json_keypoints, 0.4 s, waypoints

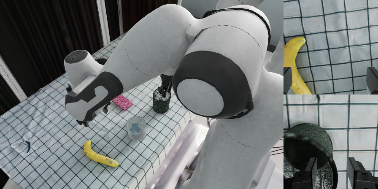R 374 -43 84, -2 0 -100, 4 -100 0, 35. L 478 312 153, 0 -1 -100, -9 -100 1, 85. Camera 18 548 880, 42 -48 -77, -75 -66 -1
{"right": {"points": [376.1, -42.6, 204.0, 372.9, -15.1, 84.0, 375.4, -70.3, 84.0]}, "left": {"points": [478.9, 313.0, 273.2, 473.6, 260.1, 153.5, 483.1, 364.6, 152.9]}}

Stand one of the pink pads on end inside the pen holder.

{"right": {"points": [375.0, -41.7, 208.1, 371.9, 10.0, 87.8, 376.6, -94.9, 88.5]}, "left": {"points": [478.7, 312.8, 273.1, 473.5, 260.2, 153.4, 482.9, 364.6, 152.9]}}
